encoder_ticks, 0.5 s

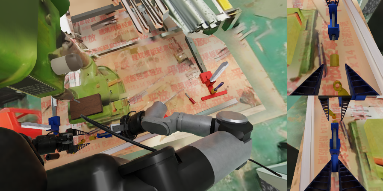R joints -11 -58 51 -119 109 -34 39, 191 -50 54, 7 76 -64, 100 -9 0, 16. L joints -36 67 -78 -98 -48 -30 18, 211 123 28, -9 -75 -65, -99 13 -1, 51. Camera 74 -247 843, 31 1 -95, -31 -94 -11
1925,1389,2626,699,3291,1666,2488,16,1633,2815,1163,937,1498,1707,2257,51

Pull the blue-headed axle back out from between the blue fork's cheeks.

1925,1389,2626,699,3291,1666,2488,0,1532,2829,1068,816,1413,1810,2087,62
